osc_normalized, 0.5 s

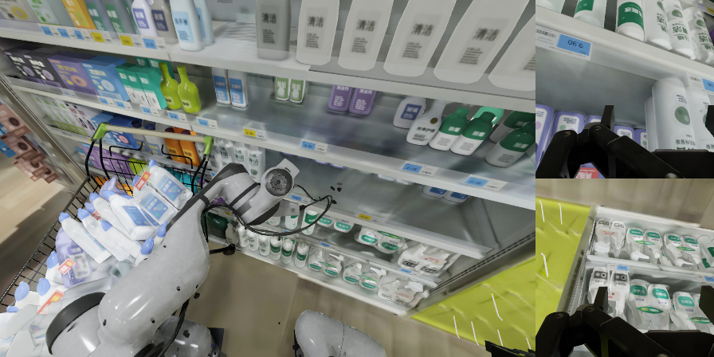R -16 -630 454, 40 -7 -91, 16 99 0, 89. L 478 -51 476, 63 5 -78, -8 100 0, 89. Camera -88 -55 1134, 68 3 -73, 3 -100 -1

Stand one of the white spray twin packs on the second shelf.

[0.000, 0.000, 0.000, 0.000, 0.000, 0.000, -1.00, -0.018, 0.685, 0.499, -0.080, 0.138, 0.077, -1.00]
